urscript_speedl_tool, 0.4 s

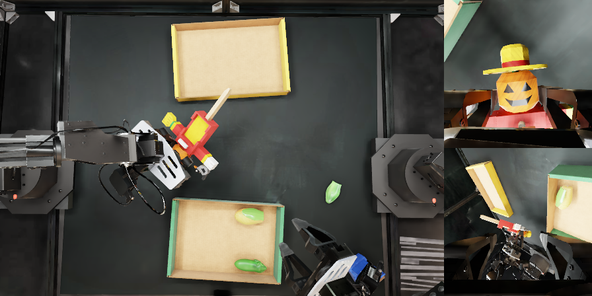R 129 626 -119, -39 64 66, -25 62 -74, 67. L -91 746 45, 27 96 2, -61 16 77, 43. Camera 847, 0 100 7, 100 0 0

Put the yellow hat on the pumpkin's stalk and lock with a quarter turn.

speedl(in_tool([0.078, 0.033, -0.053, -0.27, 0.05, 0.31]), a=5) # right
rq_move(0) # right
speedl(in_tool([0.018, 0.008, 0.020, -0.15, 0.31, 0.23]), a=5) # left
rq_move(140) # left
